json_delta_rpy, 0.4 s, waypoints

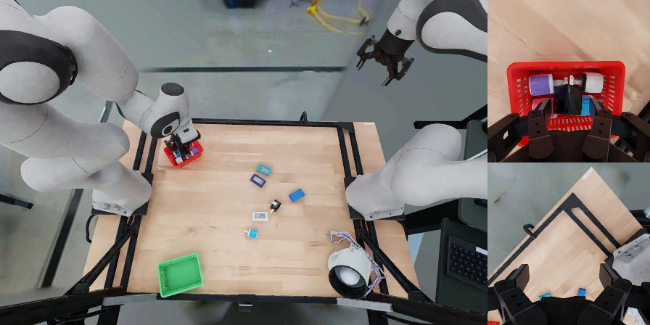R 296 -375 397, 0 0 -100, -70 -71 0, 85. L 197 283 64, -10 12 -99, -60 79 15, 48. Camera -258 30 930, 41 -1 -91, 2 -100 2

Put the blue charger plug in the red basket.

{"right": {"position": {"x": 0.0, "y": -0.1, "z": 0.1}}, "left": {"position": {"x": -34.7, "y": -39.3, "z": 42.1}, "rotation": {"roll": -0.3, "pitch": -1.4, "yaw": 4.1}, "grip": 0.64}}
